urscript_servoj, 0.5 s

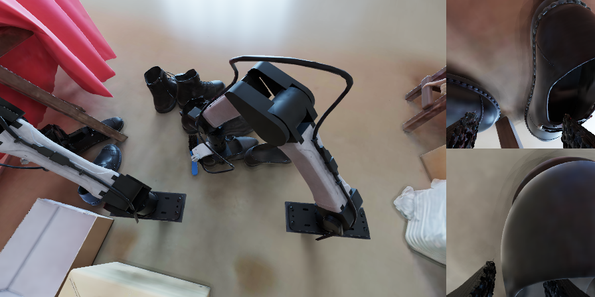R joints 55 138 82 -40 -3 -62, 212 62 47, -10 -6 -99, 89 43 -11, 38. L joints 69 132 87 -40 16 -64, 203 637 108, 29 -2 -96, 73 66 21, 63. Camera -78 -1 719, 44 8 -89, 9 -100 -4
servoj([0.9580, 2.3999, 1.4350, -0.7061, -0.0516, -1.0793]) # right
rq_move(151) # right
servoj([1.1960, 2.3048, 1.5227, -0.6910, 0.2809, -1.1097]) # left
rq_move(85) # left

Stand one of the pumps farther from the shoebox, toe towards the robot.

servoj([0.9586, 2.3797, 1.3989, -0.6836, -0.0487, -1.0725]) # right
rq_move(255) # right
servoj([1.1959, 2.3022, 1.5217, -0.6829, 0.2812, -1.1090]) # left
rq_move(87) # left
